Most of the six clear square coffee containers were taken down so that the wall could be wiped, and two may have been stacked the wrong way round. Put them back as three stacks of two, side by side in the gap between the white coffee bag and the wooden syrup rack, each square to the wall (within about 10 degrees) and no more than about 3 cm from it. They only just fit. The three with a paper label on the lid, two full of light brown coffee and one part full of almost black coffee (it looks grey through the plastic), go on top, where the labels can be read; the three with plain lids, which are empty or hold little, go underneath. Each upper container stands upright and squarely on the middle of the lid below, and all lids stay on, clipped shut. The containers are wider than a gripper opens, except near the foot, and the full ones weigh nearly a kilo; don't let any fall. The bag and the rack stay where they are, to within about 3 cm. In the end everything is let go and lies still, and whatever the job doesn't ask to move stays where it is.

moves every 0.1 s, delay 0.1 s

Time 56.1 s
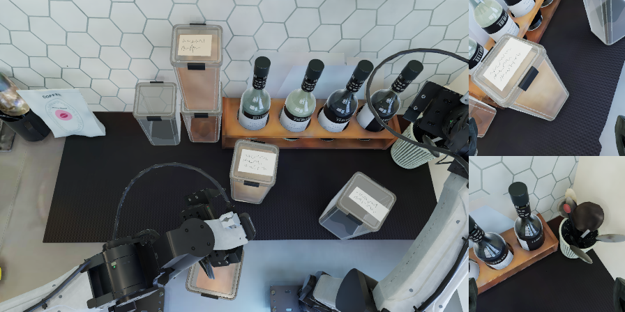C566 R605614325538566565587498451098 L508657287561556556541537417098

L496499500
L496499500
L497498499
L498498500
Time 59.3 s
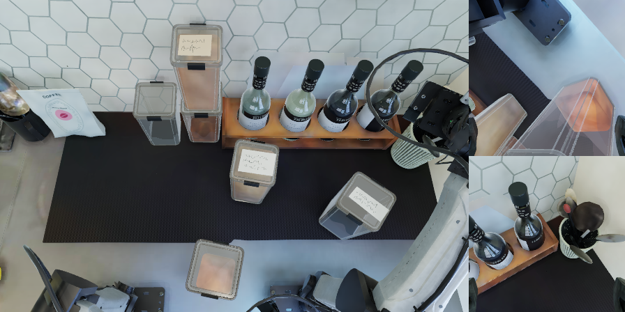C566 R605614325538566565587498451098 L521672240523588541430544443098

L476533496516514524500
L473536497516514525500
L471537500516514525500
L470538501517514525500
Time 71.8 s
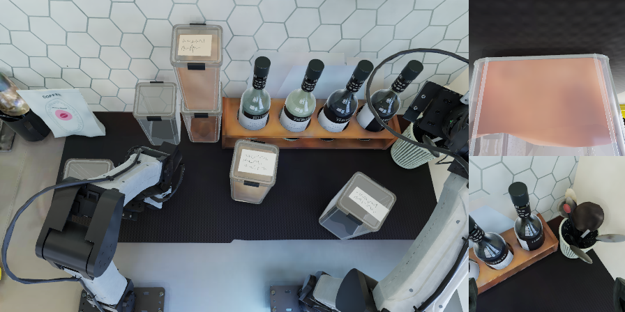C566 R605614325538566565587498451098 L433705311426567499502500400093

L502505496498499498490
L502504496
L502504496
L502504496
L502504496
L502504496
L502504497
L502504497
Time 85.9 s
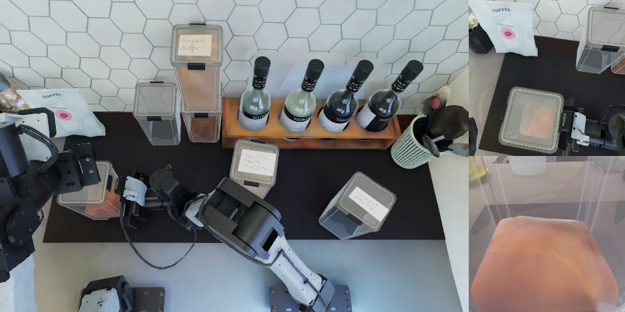C566 R433709309404529503503499600098 L434632304489572569599499517098

R498502500
R500502500
R500502501
R500502501500500500471
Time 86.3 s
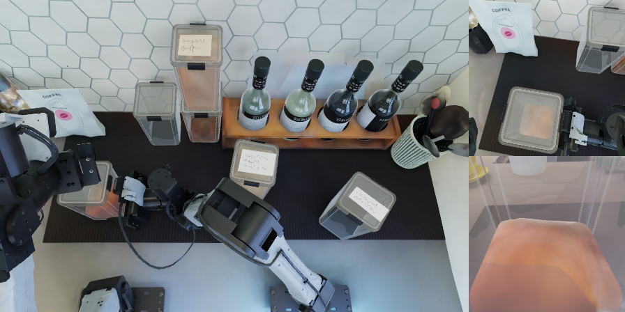C566 R433709309404529503503499600098 L434632304489572569599499517098

R500502501500500500471
R500502500500500500478
R501502500500500500478
R500502500500500500478
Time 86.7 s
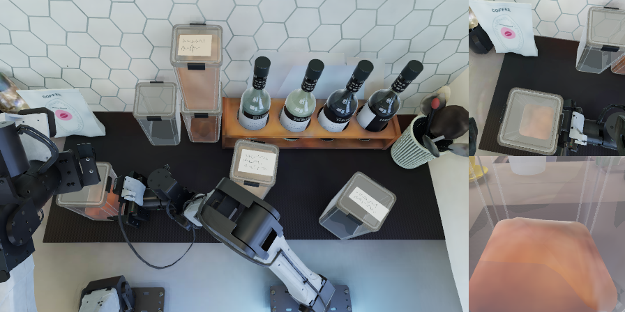C566 R432709309404529503503499600091 L434632304489572569599499517098

R501493500
R502485499499500498490
R501472500500500499490
R500459501501500501490
R500460501
R499462502502500504490
R497464502503500506490
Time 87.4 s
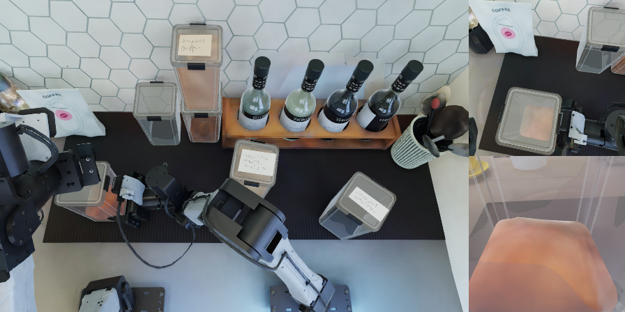C566 R433709309406534502503501600091 L434632304489572569599499517098

R497464503503500507490
R497464503504500507490
R497464503504500507490
R496465503504500507490
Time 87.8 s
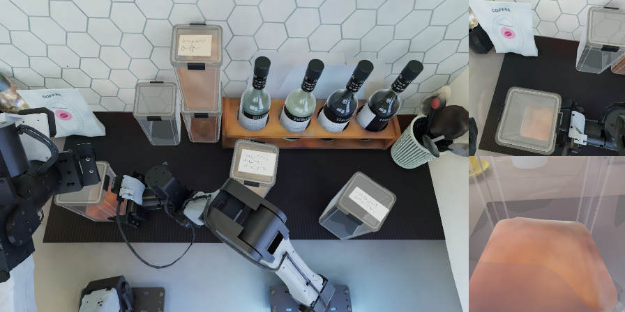C566 R433708309406535502503502600091 L434632304489572569599499517098

R496466503504500508490
R496469504505500508490
R496476503504500507490
R497486502503500505490
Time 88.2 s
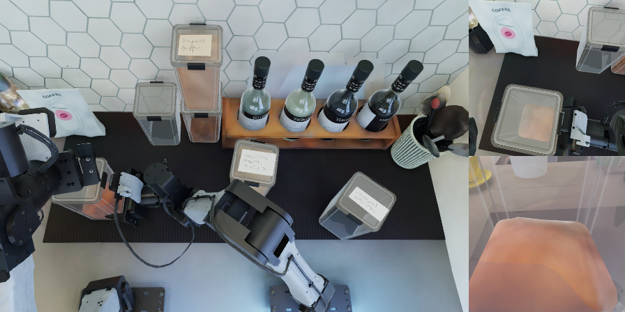C566 R433702309406533502503501600091 L434632304489572569599499517098

R498493501502500504490
R499497501
hold
hold
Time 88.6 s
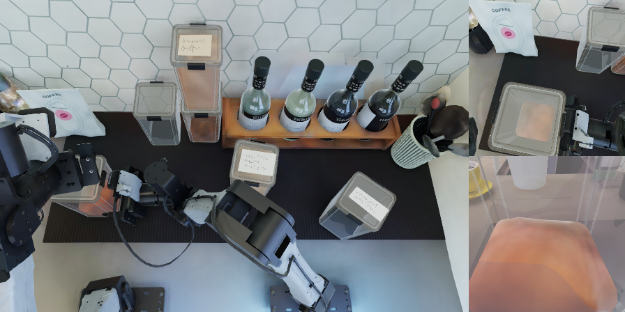C566 R432699309404529503503499600091 L434632304489572569599499517098

R500503499
R501504499
R501505499
R501504500
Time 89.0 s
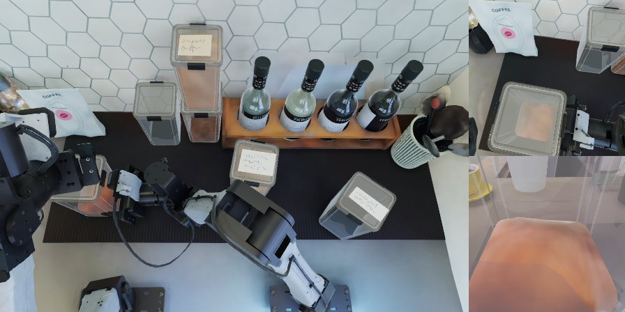C566 R432699309404528503503498600091 L434632304489572569599499517098

R500503500
R500503500
R500503500
R496496507499508498490
R493489514498516496490
R488483521498523497490
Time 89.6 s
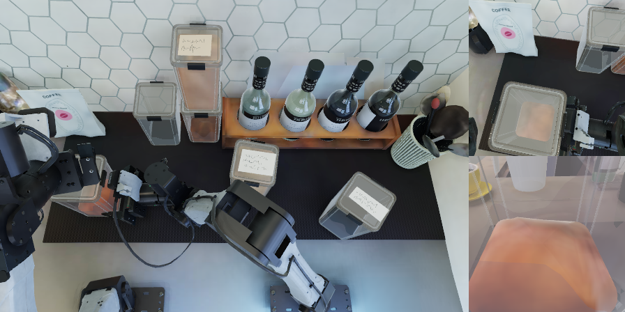C566 R432699310404529505505499600091 L434632304489572569599499517098

R484474523499527498490
R480466525502530500490
R480462527503532502490
R482464527503533502490
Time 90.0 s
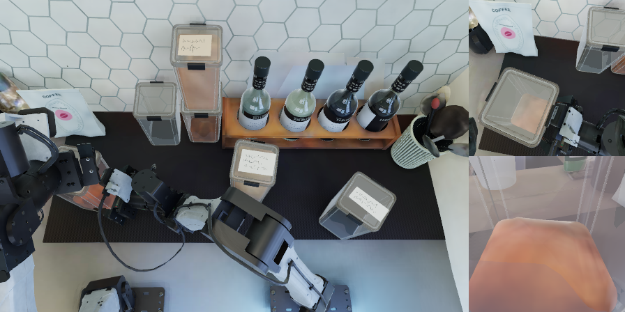C566 R428699313409534524526501597091 L434632304489572569599499517098

R485468528503534502490
R489474528503535501490
R491480528502535500490
R494489528501535499490
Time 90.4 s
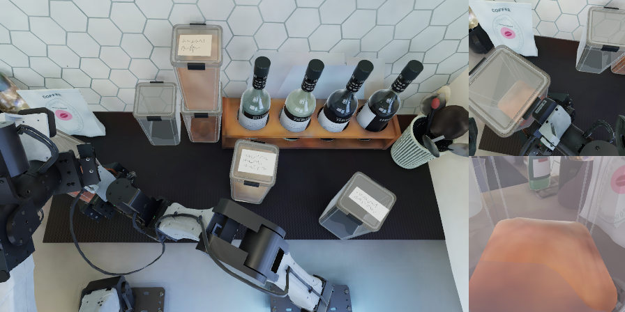C566 R422690316418531548550499587091 L434632304489572569599499517098

R497500528500536497490
R502511526500536495490
R507516524499536494490
R513517522500536495490
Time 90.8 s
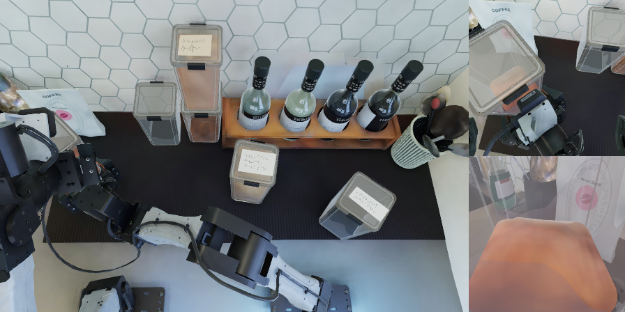C566 R418686321433529568571500570091 L434632304489572569599499517098

R517515521500536496490
R522514520501536496490
R526515519501537496490
R532520517502536496490
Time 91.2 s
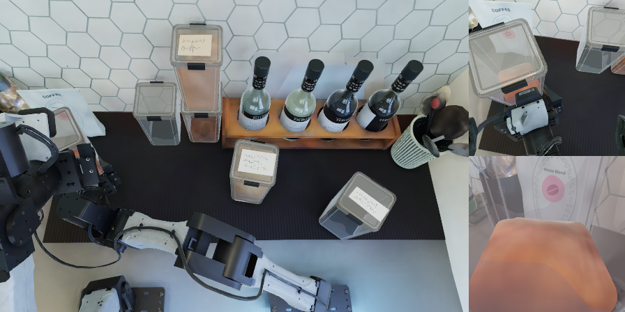C566 R418689325454531583588501548091 L434632304489572569599499517098

R536525515502536495490
R533522511502528494490
R532522509503525493490
R531518506504522493490
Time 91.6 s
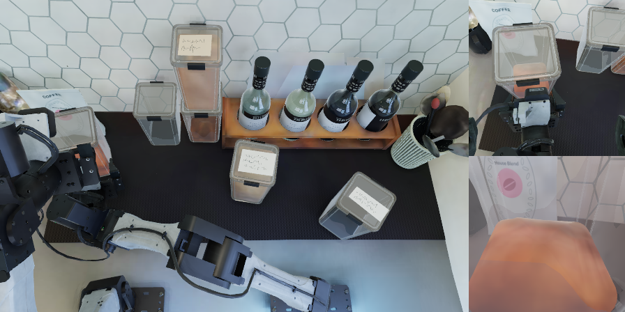C566 R423694328474531591596504526091 L434632304489572569599499517098

R529515506504521494490
R527513504504519493490
R525513504505516492490
R523512504505514491490
